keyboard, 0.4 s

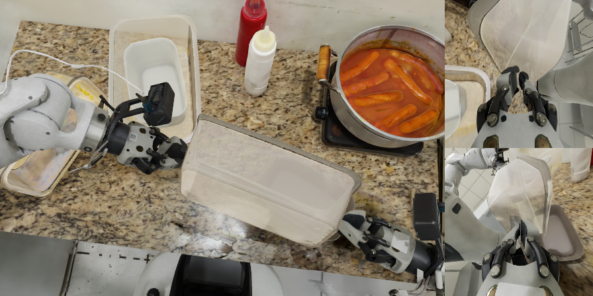R 210 591 12, -88 16 44, 45 56 69, 0. L -75 595 125, 84 51 -20, 2 -40 -92, 0. Camera 771, 0 97 24, 100 0 0

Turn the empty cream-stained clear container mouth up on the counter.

R> a43 f9 w3 i15 q6 l5 L> a47 f10 s6 i14 e3 l6
